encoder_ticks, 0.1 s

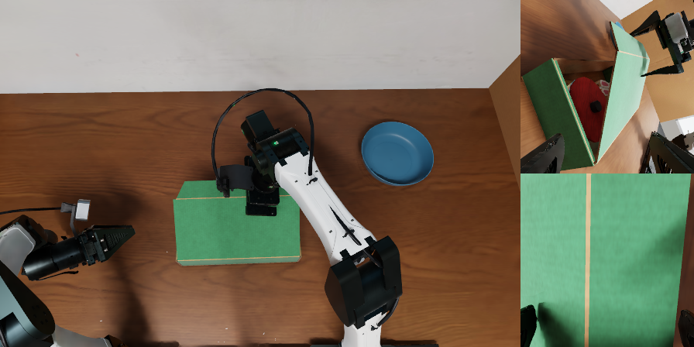R joints 27 116 105 -71 -14 -64, 359 -28 148, 1 28 -96, 100 2 2, 89. L joints 35 105 58 -83 75 70, 274 248 156, 42 -88 -22, -37 -39 85, 54. Camera 78 -32 896, 41 -2 -91, -2 -100 1
2357,3364,3247,1236,1889,1325,89,2445,3241,2704,1103,2896,2848,54

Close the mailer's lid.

2347,3392,3237,1255,1889,1311,90,2445,3242,2704,1103,2896,2848,55
